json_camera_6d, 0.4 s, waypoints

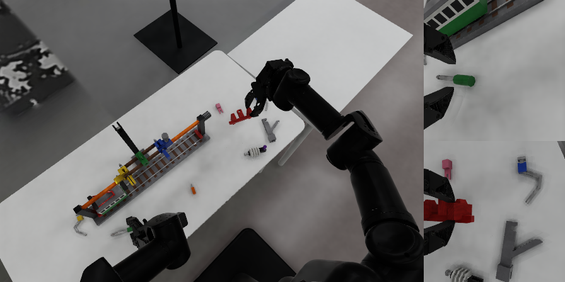R 157 -128 1083, -24 44 86, 36 87 -35, 27. L -300 327 962, -58 15 80, 27 96 2, 33. Camera 1053, 0 -39 -92
{"right": {"position": [0.157, -0.128, 1.083], "rotation": [0.902, -0.225, 0.368, 0.357, 0.867, -0.347], "gripper": 0.027}, "left": {"position": [-0.300, 0.327, 0.962], "rotation": [0.769, -0.232, 0.596, 0.274, 0.961, 0.020], "gripper": 0.033}}

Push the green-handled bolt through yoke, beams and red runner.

{"right": {"position": [0.157, -0.128, 1.083], "rotation": [0.902, -0.225, 0.368, 0.358, 0.867, -0.347], "gripper": 0.000}, "left": {"position": [-0.308, 0.336, 0.986], "rotation": [0.766, -0.235, 0.599, 0.280, 0.960, 0.018], "gripper": 0.033}}
